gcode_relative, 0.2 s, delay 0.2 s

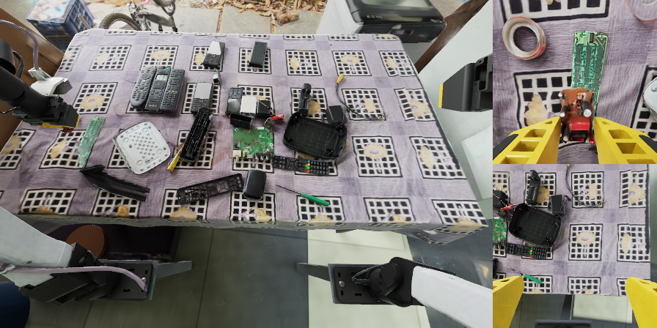R 275 -358 308, 46 0 -89, 0 -100 0, 94. L 377 493 83, 12 3 -99, 3 -100 -2, 28. Camera 54 -5 542, 42 0 -91, 2 -100 0

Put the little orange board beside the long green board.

T2 G91 G1 X-0.7 Y13.8 Z-16.1 A-0.1 B0.3 C1.6 S0.0
